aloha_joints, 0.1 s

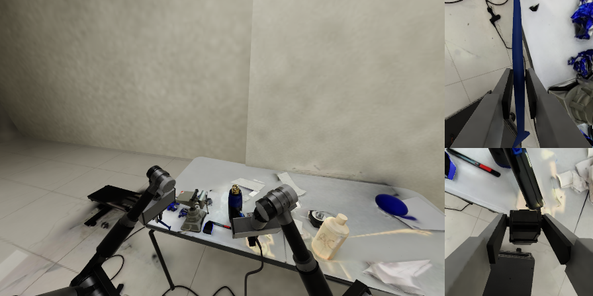R joints 134 -102 -119 -102 -1 125 24, 509 -85 140, 42 0 -91, 10 -99 5, 33. L joints -122 -91 127 -104 -4 131 -94, 591 316 115, 14 22 -97, 85 -53 0, 11. Torso joints 457. Base. Camera 130 0 696, 90 4 -44, 3 -100 -3
[-2.131, -1.586, 2.218, -1.817, -0.070, 2.291, -1.638, 0.14, 2.343, -1.784, -2.072, -1.784, -0.018, 2.185, 0.414, 0.40, 0.457, 0.000, 0.000, 0.000]

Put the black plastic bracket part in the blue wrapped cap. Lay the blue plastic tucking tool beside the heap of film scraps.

[-2.190, -1.566, 2.149, -1.648, -0.079, 2.185, -1.638, 0.00, 2.326, -1.823, -2.146, -1.776, -0.077, 2.151, 0.597, 0.28, 0.457, 0.000, 0.000, 0.001]
